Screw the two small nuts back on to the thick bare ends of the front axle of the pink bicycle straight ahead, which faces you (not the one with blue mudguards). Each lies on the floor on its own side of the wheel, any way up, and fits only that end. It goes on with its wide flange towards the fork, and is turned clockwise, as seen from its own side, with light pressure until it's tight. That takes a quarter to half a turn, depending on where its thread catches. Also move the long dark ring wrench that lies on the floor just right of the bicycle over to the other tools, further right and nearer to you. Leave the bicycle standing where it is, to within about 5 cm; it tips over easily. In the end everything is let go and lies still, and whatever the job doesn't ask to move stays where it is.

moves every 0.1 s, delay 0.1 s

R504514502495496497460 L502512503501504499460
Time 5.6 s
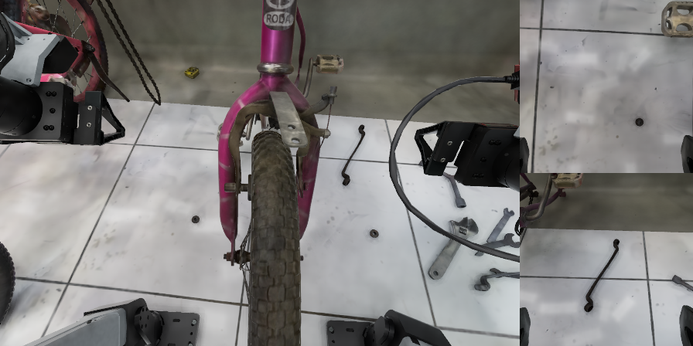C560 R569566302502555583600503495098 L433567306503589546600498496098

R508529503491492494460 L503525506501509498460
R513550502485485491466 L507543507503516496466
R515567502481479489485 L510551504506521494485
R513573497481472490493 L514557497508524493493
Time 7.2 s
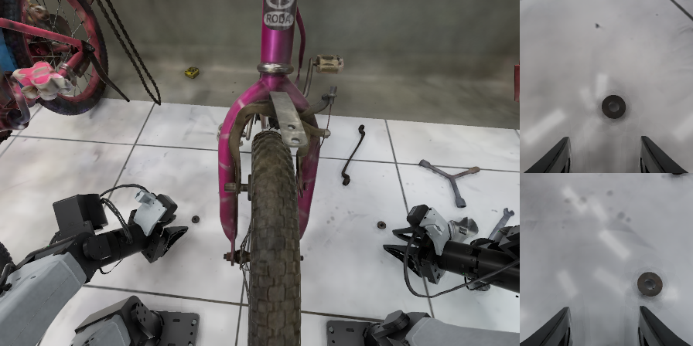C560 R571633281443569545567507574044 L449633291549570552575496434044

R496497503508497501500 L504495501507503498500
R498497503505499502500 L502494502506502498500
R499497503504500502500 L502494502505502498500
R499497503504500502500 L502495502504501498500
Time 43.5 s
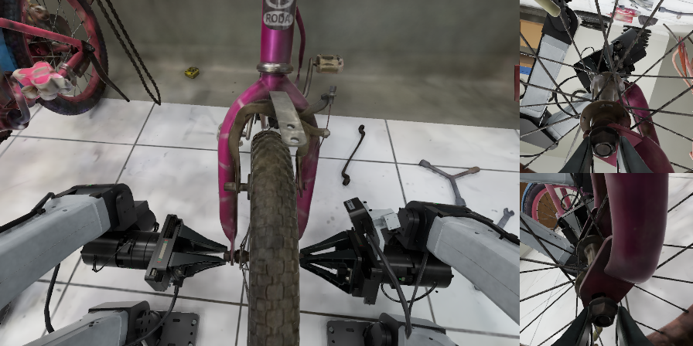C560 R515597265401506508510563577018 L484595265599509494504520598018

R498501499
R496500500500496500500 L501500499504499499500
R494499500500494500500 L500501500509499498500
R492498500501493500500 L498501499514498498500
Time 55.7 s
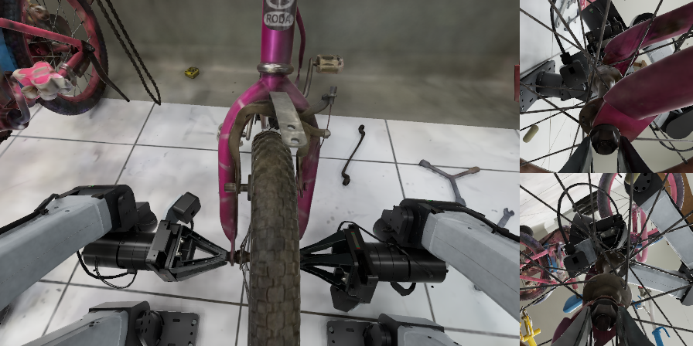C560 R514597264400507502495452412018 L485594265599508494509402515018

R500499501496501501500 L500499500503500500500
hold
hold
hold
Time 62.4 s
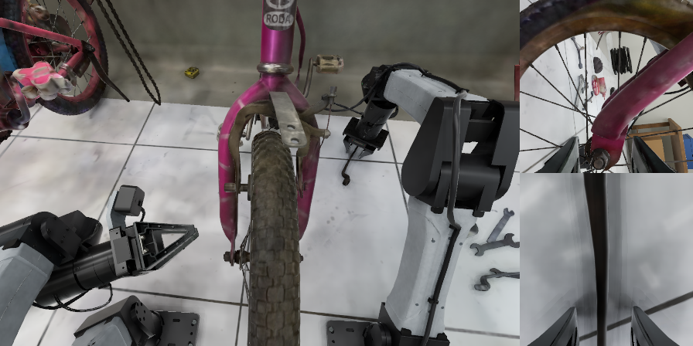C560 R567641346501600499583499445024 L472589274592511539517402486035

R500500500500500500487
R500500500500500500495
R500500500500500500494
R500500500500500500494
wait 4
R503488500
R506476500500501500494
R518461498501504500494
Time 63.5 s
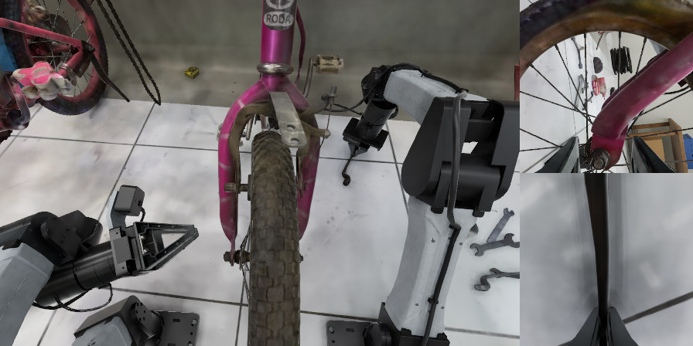C560 R567640345501600497583498444006 L472589274592511539517402486035

R530450499504506499494
R550452494507511499494
R568454487508515498494
R577454476508517498494
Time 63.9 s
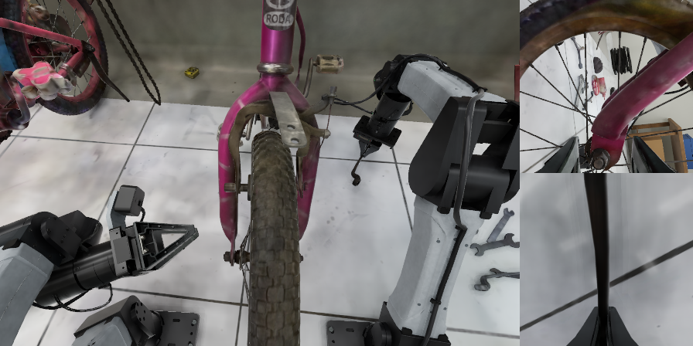C560 R574634341499600492579496439006 L472589274592511539517402486035

R576454467507517498494
R569458459506516498494
R565462455505516497494
R561466449505516497494
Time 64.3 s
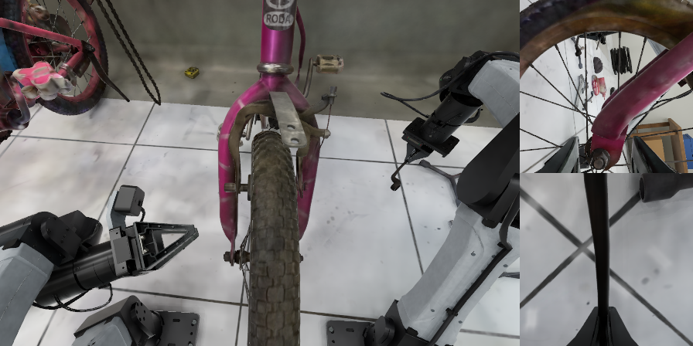C560 R598627330498600495565497424006 L472589274592511539517402486035

R559468445505516497494
R555474441505517497494
R552478439504517496494
R546483435504517496494
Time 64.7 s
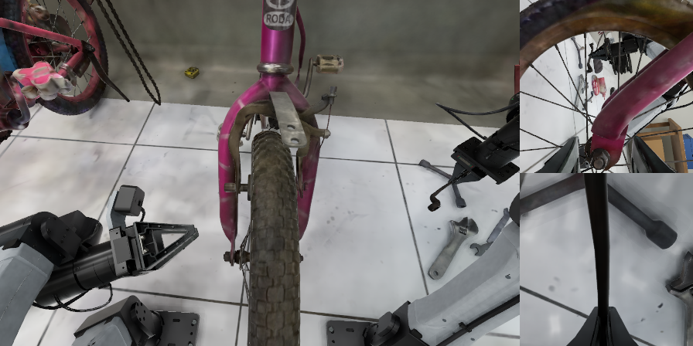C560 R617624310496600494547497412006 L472589274592511539517402486035

R542486432504517496494
R535487430504517495494
R529487431504517495494
R521487441503514495494
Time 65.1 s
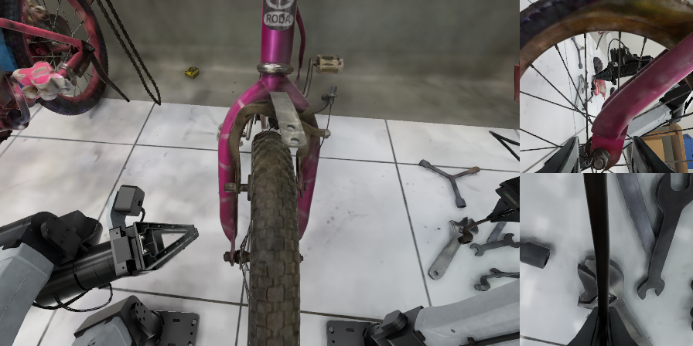C560 R629626288495600496527497404006 L472589274592511539517402486035

R516486451503512495494
R511486468503508495494
R508485478502505495494
R507484489503502495494
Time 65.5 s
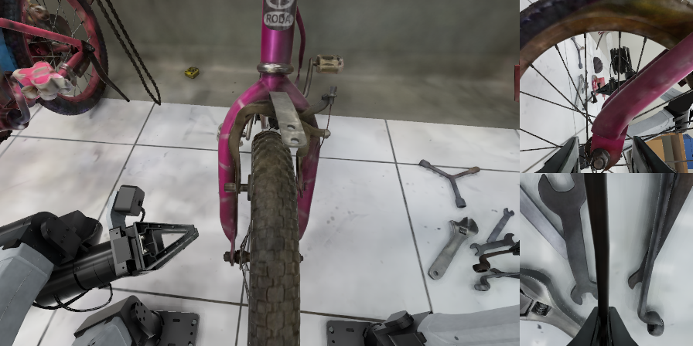C560 R633628273494600496514497401006 L472589274592511539517402486035

R506483494503501494494
R507482496503501494494
R506482496502501494494
R506482496502501494494
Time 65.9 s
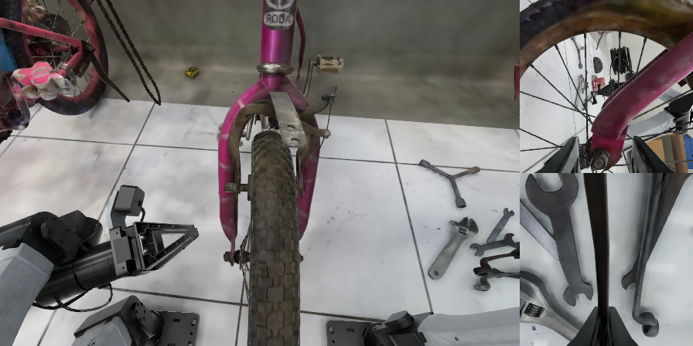C560 R633628271494600497513497401006 L472589274592511539517402486035

R506482496502501495494
R506485496502501495494
R504491497
R502496499
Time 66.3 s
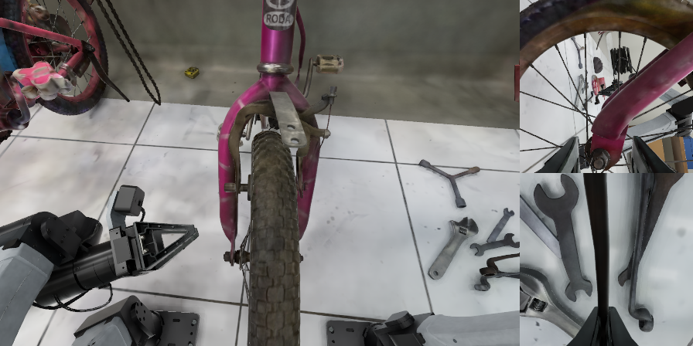C560 R634624271498600499512499401006 L472589274592511539517402486035

hold
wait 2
R503512501
R504523502
R502528500
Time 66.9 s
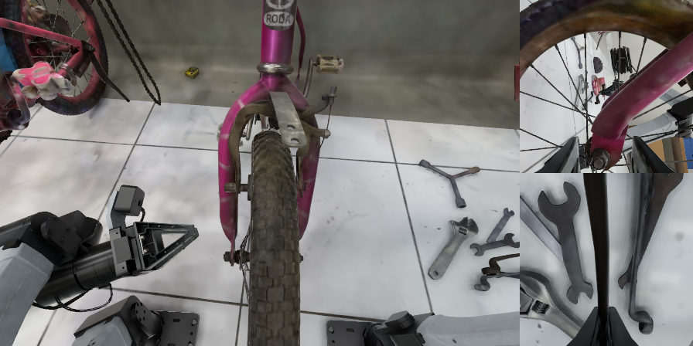C560 R635624271500600500512500401006 L472589274592511539517402486035

R496531498498499504494
R495532497498499505494
R494533497497500505494
R493530497497500506494
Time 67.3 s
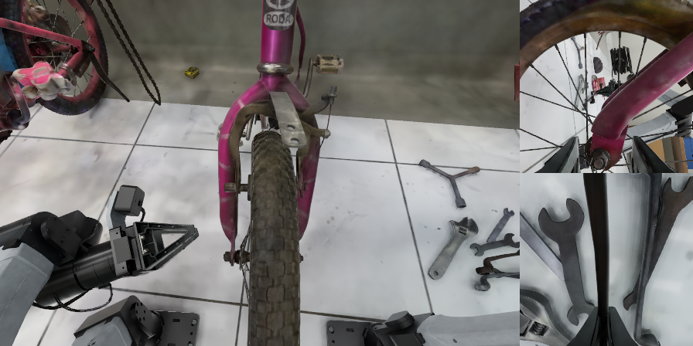C560 R637629272504600502513501401006 L472589274592511539517402486035

R494527497497500505494
R494525497498500505494
R494525497498500505494
R493526497497500505494
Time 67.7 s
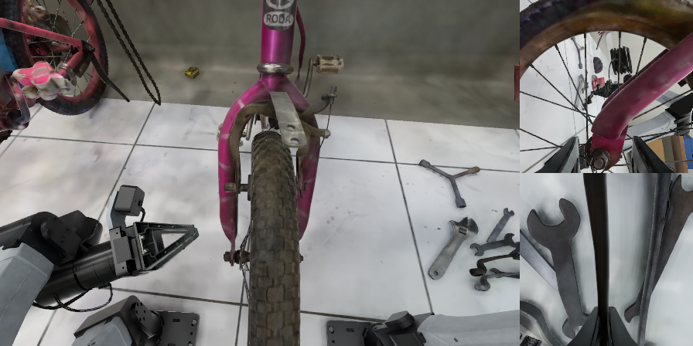C560 R637633272503600501513501401006 L472589274592511539517402486035

R493526497497500505494
R493523496497500505494
R493520496498500505494
R494517497498500505494
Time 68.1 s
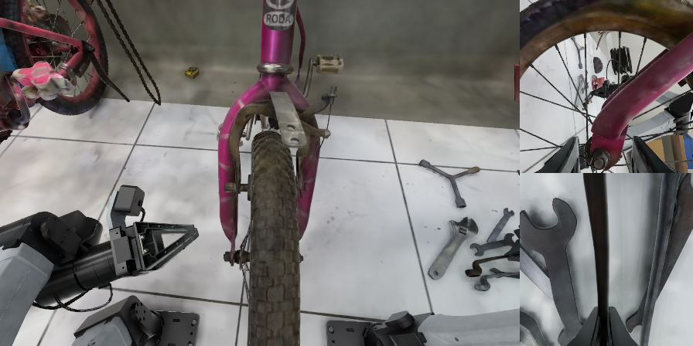C560 R637636272503600501513501401006 L472589274592511539517402486035

R494516497498500505494
R494516497498500505494
R494516497498500504494
R494513497498500504494
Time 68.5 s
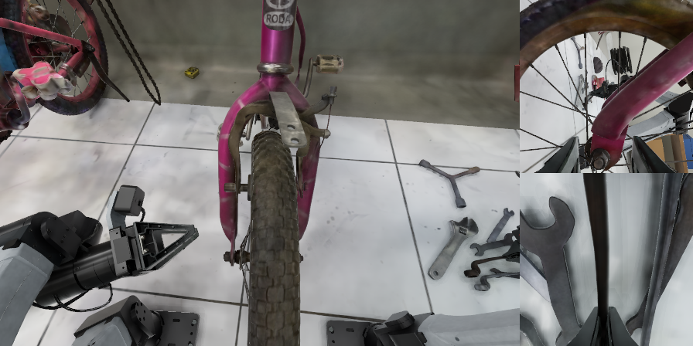C560 R636637272502600501513500401006 L472589274592511539517402486035

R496507498
R499503500
hold
hold
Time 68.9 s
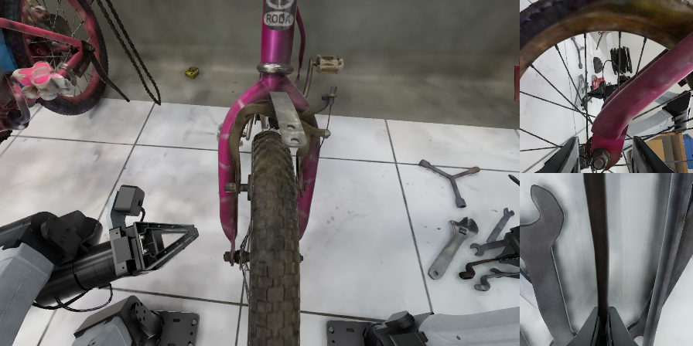C560 R635640271499600499513499401006 L472589274592511539517402486035

R500499500500501500514
R500499500500501500512
R500499500500500500509
hold
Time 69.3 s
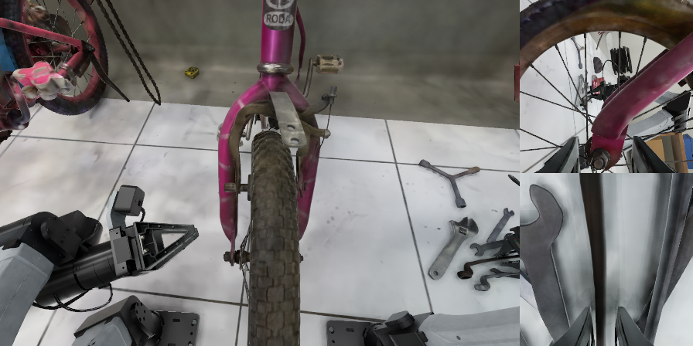C560 R635640271499600499513499401017 L472589274592511539517402486035

hold
hold
R501491501
R501482501
R504469502
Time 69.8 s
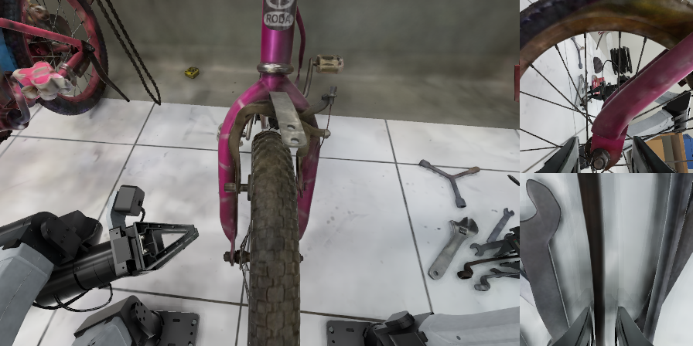C560 R634640270497600498513499401017 L472589274592511539517402486035

R509458505502500496500
R510449505503501494500
R509443505503501493500
R509455505503500493500
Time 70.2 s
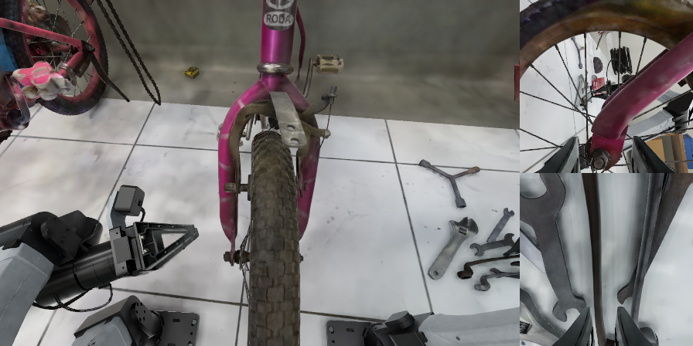C560 R633630270494600497513497401017 L472589274592511539517402486035

R509471505503500493500
R506485503502500495500
R503488502502500496500
R503488502502500497500
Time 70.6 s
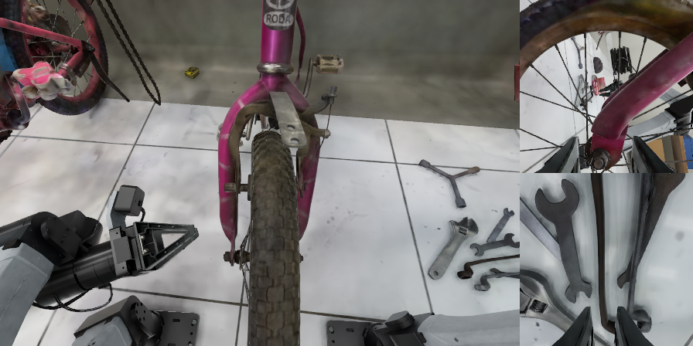C560 R635624271497600498513499401017 L472589274592511539517402486035

R503488502502500497500
R503489502502500497500
R503491502501501497500
R502494501
R501498501
